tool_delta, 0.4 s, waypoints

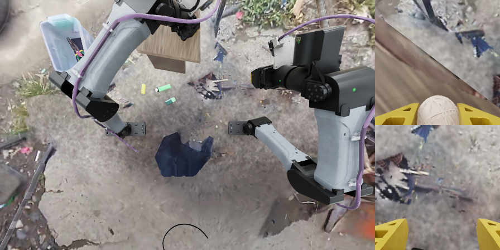R 254 481 156, -10 91 41, 97 -1 25, 52. L 9 488 322, 40 84 37, 61 6 -79, 24. Camera 725, 0 100 -4, 100 0 0

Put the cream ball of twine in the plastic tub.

R500500500500500500501 L493475445502498491476
